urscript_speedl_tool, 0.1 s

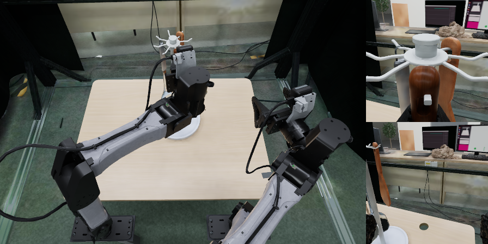R 231 476 375, -33 1 95, 95 1 33, 93. L -22 482 515, -25 6 97, 97 1 25, 18. Camera 861, 0 85 53, 100 1 0

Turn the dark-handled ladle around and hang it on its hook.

speedl(in_tool([0.000, 0.000, 0.000, 0.00, 0.00, 0.00]), a=5) # right
rq_move(0) # right
speedl(in_tool([0.000, 0.000, 0.000, 0.00, 0.00, 0.00]), a=5) # left
rq_move(255) # left
